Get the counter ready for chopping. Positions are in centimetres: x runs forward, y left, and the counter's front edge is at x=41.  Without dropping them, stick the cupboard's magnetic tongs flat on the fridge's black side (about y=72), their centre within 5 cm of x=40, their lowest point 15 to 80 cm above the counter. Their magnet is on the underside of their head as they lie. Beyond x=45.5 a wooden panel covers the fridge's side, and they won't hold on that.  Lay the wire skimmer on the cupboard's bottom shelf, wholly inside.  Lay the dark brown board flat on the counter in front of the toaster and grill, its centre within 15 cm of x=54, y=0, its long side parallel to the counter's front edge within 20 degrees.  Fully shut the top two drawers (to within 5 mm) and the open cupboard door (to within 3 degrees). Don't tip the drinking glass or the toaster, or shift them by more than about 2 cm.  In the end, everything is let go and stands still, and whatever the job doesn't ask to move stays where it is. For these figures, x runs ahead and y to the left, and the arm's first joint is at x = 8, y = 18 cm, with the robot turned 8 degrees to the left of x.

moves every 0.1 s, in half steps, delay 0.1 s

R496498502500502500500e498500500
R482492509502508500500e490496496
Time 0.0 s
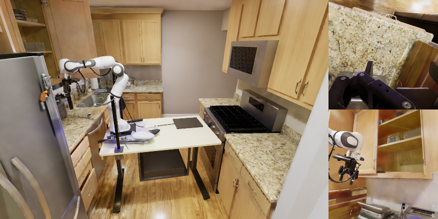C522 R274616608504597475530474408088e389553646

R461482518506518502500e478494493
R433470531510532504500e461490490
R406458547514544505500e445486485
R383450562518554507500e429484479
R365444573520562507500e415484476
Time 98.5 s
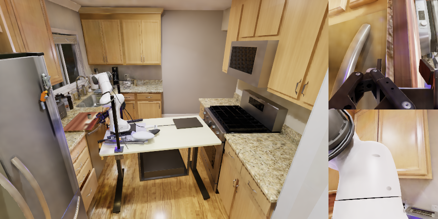C522 R289719687434531432460408497062e328585691

R488494499498508502500
R490492498500508502500
R492494496500508502500
R496494494
R498496492
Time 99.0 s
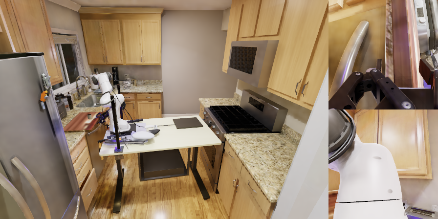C522 R288718688432530434461408498062e327585692

R500496492
R500496494
R500496498
R500496500
R500496502
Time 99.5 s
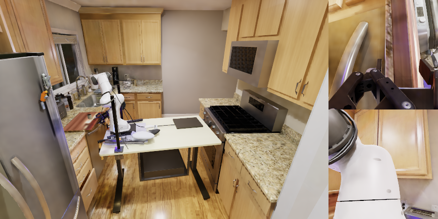C522 R288718686431530434461408499062e326585691

R500496502
R500496502
R500496500
R500496500
R500496500
hold
R526490503
R546486506
R562482507
R552484503
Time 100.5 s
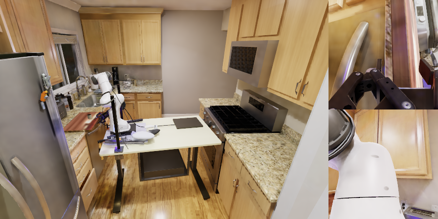C522 R292717687430531436461408499062e327584691

R548484502
R542484500
R540486498498494500500
R538486498498494500500
R534488498498494500500
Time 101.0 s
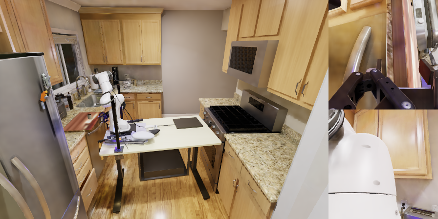C522 R298715688429531436461408499062e330583691

R532490498498494500500
R530490499
R530490499
R528490497
R522492497
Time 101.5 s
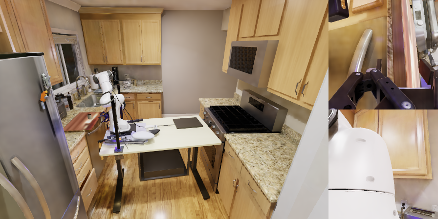C522 R302714689430531436461408499062e332582692

R518492497
R514494497
R514494497
R514496497
R514496497
R510496500
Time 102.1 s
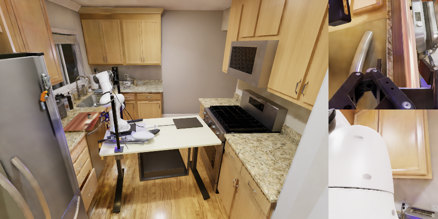C522 R303714688430531435461408499062e332582692

R506498502
hold
hold
R496502500
R496502500
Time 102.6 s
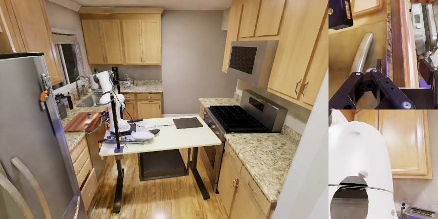C522 R304713688431530434461408499062e333581692

R496502500
hold
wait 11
R500492498
R496482496
R489450489
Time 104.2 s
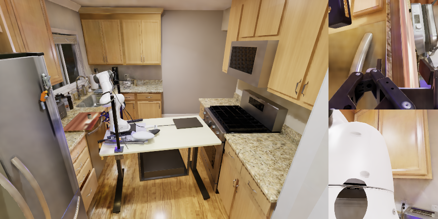C522 R304713688431530434461408499062e334580691

R483420483
R462392470502500504500
R444374457504498508500
R417376440505496514500
R398386429507494518500
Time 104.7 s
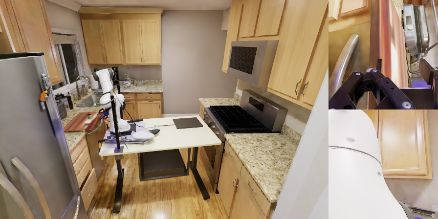C522 R298701686431528433463407499062e336573685

R384398424507496522500
R376408424507498522500
R378414422507498522500
R380418424507498522500
R390418417507496520500
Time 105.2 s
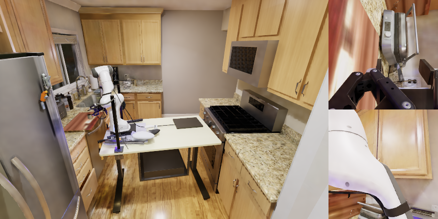C522 R277683673433520429477403495062e339563671

R400418411507494518500
R415418398509492514500
R428418387509492512500
R448418374506490508500
R463420368506488506500
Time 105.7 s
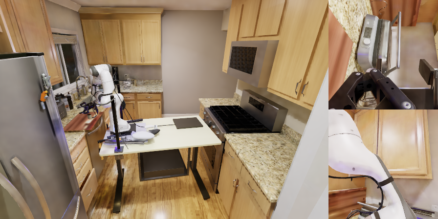C522 R258668653439514422489401491062e343557659

R479422363506488504500
R489426360504486502500
R497426358504486500500
R501428358504486500500
R503430356504486500500
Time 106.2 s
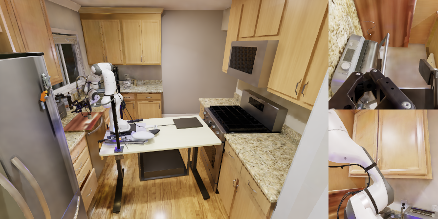C522 R255655627452514414492401488062e352552647

R507430355504486500500
R513432355502484500495
R519434357502482500495
R527438359500482500490
R533442360498480500494
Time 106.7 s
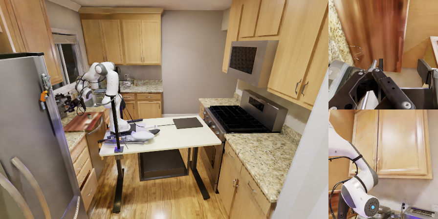C522 R257642600467515407494401486056e362550638

R543446360496480500487
R549448361494478500492
R557450363492476502483
R563452365490474502490
R570450366488474503480
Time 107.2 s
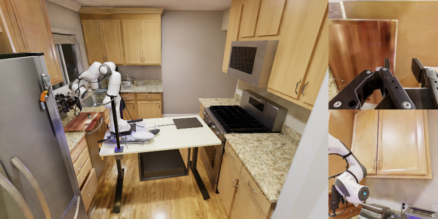C522 R265635576483514402497401486036e368550634

R574450368486472501489
R574450370486472501480
R572450372486472501489
R561454387486476501484e500500506
R551458401486480501493e494500506
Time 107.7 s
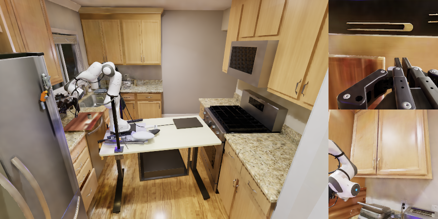C522 R280628550506509401500400491008e371550632

R533466428488488501492
R518474449490492498500
R505482470492498498500
R497488480492500498500
R495490486492502498500
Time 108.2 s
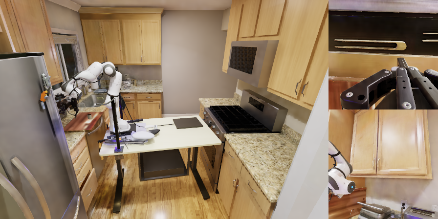C522 R286625542513507401501400493000e371550632

R493490488492502496500
R495490488492502498500
R495488488492502498500
R496490490494502498500
R498494494
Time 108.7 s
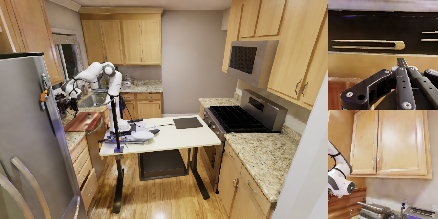C522 R285624540513504401500400496000e370550632

R498498498
hold
hold
hold
hold
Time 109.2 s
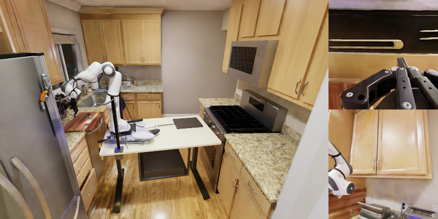C522 R285623540512503401499400497000e370550633

hold
hold
R502514496
R502528490
R503566478502504500500
